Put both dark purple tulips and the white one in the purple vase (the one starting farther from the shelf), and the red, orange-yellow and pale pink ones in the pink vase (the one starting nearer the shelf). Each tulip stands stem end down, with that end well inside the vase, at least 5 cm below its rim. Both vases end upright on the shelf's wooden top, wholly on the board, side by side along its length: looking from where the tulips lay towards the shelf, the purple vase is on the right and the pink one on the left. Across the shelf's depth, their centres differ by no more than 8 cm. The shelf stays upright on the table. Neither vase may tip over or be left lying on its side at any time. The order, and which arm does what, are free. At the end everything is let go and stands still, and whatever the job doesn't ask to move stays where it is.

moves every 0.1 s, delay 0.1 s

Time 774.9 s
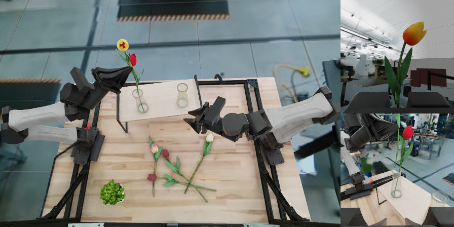C564 R505674332418516555556501583030 L459640366573451548552494415002

L487483496503500494498
L487485497502500495498
L489487497501500495498
L493492498
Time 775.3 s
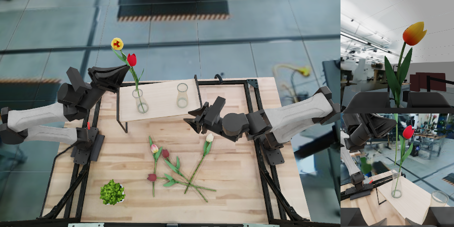C564 R505675332418516555556501583030 L456637365571448547552493415002

L498498500
L501502501
L502502501
L502502501
L502502501
L501502501
L501502501
L501502501
L501502501
L502502500
L502502500
L502502500
L501502500
L501502500
L501502500
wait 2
R498507495497500496500 L502507500501500501498
R496515490494499492500 L502513499502499500498
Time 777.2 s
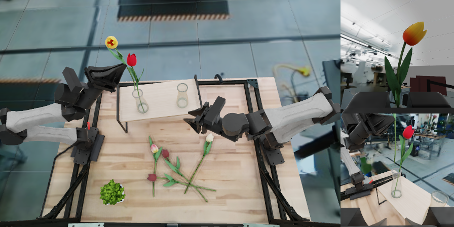C564 R505675332418517555556501583030 L456636365570446547552493415002

R494525483489499486500 L502524499
R494531476485499482500 L500529498503499498498
R497536470482499478500 L497533502502499497498
R501542466480500475500 L495533504500498497498
